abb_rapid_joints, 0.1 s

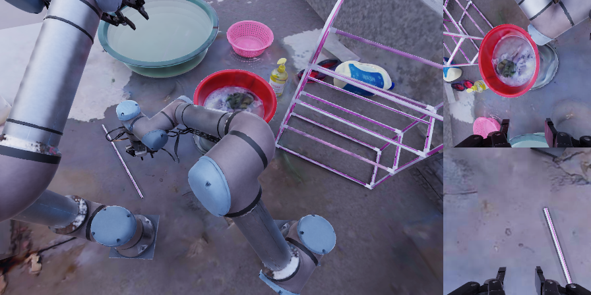R joints 140 -51 83 -121 -85 32, 334 321 183, -6 4 -100, -31 95 6, 38. L joints 78 -93 74 -93 -109 -36, 534 251 690, 30 -40 -87, -29 83 -48, 46. Camera -123 -11 1128, 48 0 -88, 3 -100 2
T_ROB_R: MoveAbsJ [139.7,-50.9,82.9,-121.3,-85.3,32.4], vmax, fine, tool0;
T_ROB_R: g_MoveTo 38.3;
T_ROB_L: MoveAbsJ [78.5,-93.1,73.5,-92.9,-109.3,-36.2], vmax, fine, tool0;
T_ROB_L: g_MoveTo 45.7;

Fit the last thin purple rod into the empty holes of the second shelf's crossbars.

T_ROB_R: MoveAbsJ [145.6,-35.4,62.8,-113.5,-86.9,25.0], vmax, fine, tool0;
T_ROB_R: g_MoveTo 38.1;
T_ROB_L: g_MoveTo 46.3;
